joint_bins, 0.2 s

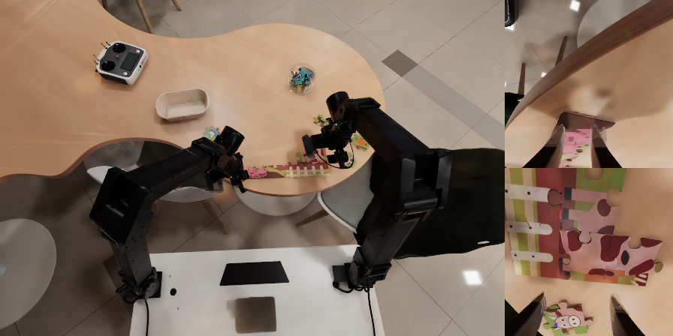R joints 6 111 83 -58 1 -86, 375 -268 43, 1 -1 -100, 100 5 1, 54. L joints -38 112 74 -33 11 -146, 327 22 15, 11 -33 -94, 95 32 0, 23. Camera 11 -4 805, 39 -1 -92, -4 -100 -1

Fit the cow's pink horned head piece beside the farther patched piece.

114 128 124 132 127 106 155 128 128 128 128 128 128 65
